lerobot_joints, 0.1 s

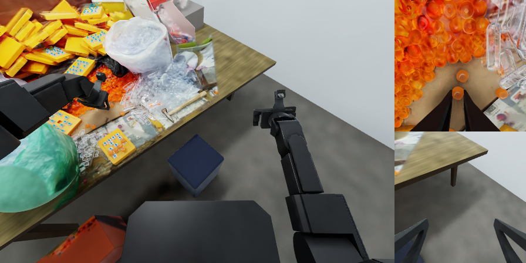R joints -6 9 1 -85 -1 0 35, 608 -272 71, 83 -9 -55, -1 -99 14, 99. L joints 52 -37 -68 36 67 -15 -52, 655 412 28, 19 -5 -98, -22 -97 1, 17. Torso joints 200. Base. Camera 221 27 584, 49 -2 -87, -1 -100 2
{"right_j1.pos": -5.9, "right_j2.pos": 8.9, "right_j3.pos": 0.5, "right_j4.pos": -85.5, "right_j5.pos": -0.8, "right_j6.pos": -0.2, "right_j7.pos": 34.9, "right_grip.pos": 99, "left_j1.pos": 51.7, "left_j2.pos": -36.9, "left_j3.pos": -67.9, "left_j4.pos": 35.7, "left_j5.pos": 67.2, "left_j6.pos": -15.0, "left_j7.pos": -52.3, "left_grip.pos": 17, "t1.pos": 200.0, "forward.pos": 0.0, "left.pos": 0.0, "turn_left.pos": 0.0}

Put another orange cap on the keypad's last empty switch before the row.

{"right_j1.pos": -5.9, "right_j2.pos": 8.9, "right_j3.pos": 0.5, "right_j4.pos": -85.5, "right_j5.pos": -0.8, "right_j6.pos": -0.2, "right_j7.pos": 34.9, "right_grip.pos": 99, "left_j1.pos": 51.4, "left_j2.pos": -40.8, "left_j3.pos": -67.0, "left_j4.pos": 44.2, "left_j5.pos": 68.5, "left_j6.pos": -6.9, "left_j7.pos": -55.3, "left_grip.pos": 12, "t1.pos": 200.0, "forward.pos": 0.0, "left.pos": -0.2, "turn_left.pos": 0.0}
